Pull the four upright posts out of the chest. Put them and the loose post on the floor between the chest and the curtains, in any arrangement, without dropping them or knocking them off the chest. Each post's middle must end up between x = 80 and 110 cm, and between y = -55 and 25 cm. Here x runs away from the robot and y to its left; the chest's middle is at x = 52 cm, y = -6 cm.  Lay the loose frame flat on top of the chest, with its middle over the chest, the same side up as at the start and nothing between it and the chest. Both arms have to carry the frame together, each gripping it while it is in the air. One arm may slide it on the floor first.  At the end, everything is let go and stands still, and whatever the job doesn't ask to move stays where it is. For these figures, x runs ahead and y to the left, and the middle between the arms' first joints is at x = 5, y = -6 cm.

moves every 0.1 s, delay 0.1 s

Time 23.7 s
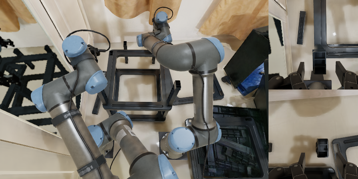C562 R536733489500593536600501498054 L446673355497598517600504498055

R478427444497500501500
R480423434
R482422424497499501500
R487424414497499500500
R493428405496500500500
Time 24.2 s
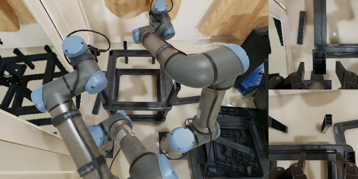C562 R527700461499595533600502498054 L446673355497598517600503498055

R499435399496500500500
R506443395497500501500
R513453394497500500500
R519464394497500500500
R525475398497500499500
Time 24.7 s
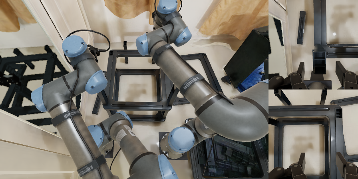C562 R529673414499596527600502498054 L446673355497598517600503498055

R529485404497500500500
R531493411
R532501419498500500500
R531507429498500499500
R530510440
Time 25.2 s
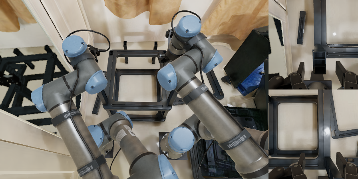C562 R542668373499597523600501498054 L446673355497598517600503498055

R526512450498500499500
R522512461
R517511472
R510507483
R505504493
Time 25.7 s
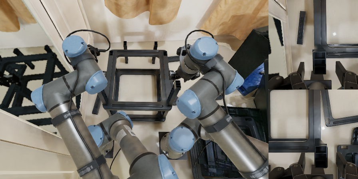C562 R552673354500598521600500498054 L446673355497598517600503498055

R501501498
hold
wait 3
R500506500 L500505500500500499500
R500512500 L500511500500500498500
R500516500 L499515500500500497500
